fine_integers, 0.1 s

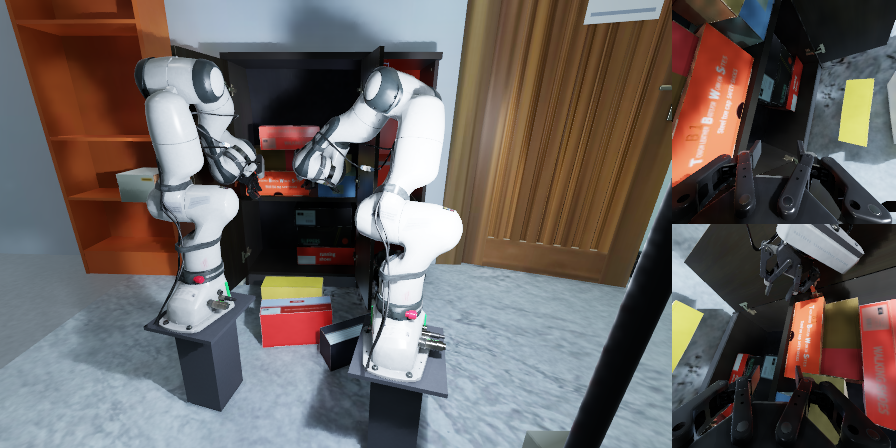R 542 180 649, 55 65 -53, 46 29 84, 57. L 527 388 572, 60 -12 -79, -77 -37 -52, 57. Camera -730 -333 921, 91 26 -33, 27 -96 1
54217,17962,64872,10632,23081,13624,5656,52700,38832,57189,-22524,15805,-8559,5717

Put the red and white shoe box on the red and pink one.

54909,17263,62212,11630,23483,13275,5611,51540,37719,54394,-23118,16149,-8589,5669
